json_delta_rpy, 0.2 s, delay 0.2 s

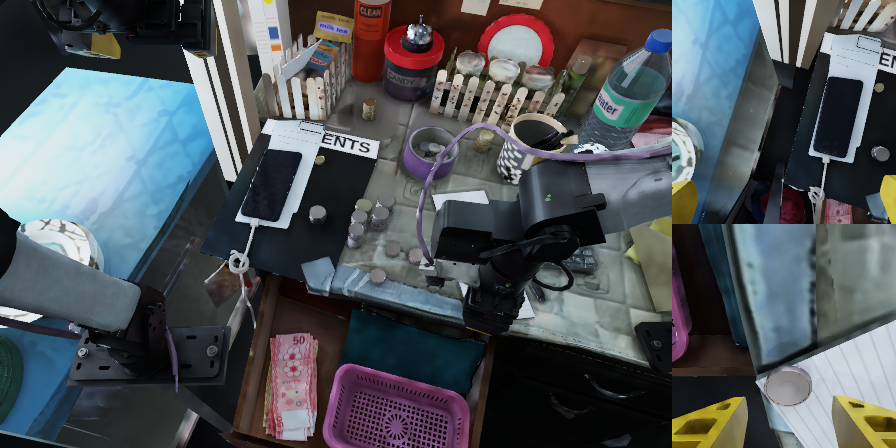R 58 -70 35, 0 -1 -100, 93 -36 0, 43. L 271 351 304, 45 2 -89, 2 -100 -1, 94. Camera -178 151 598, 56 -2 -83, -2 -100 1

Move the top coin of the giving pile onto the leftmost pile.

{"right": {"position": {"x": 0.6, "y": 0.6, "z": 0.8}, "grip": 0.47}}
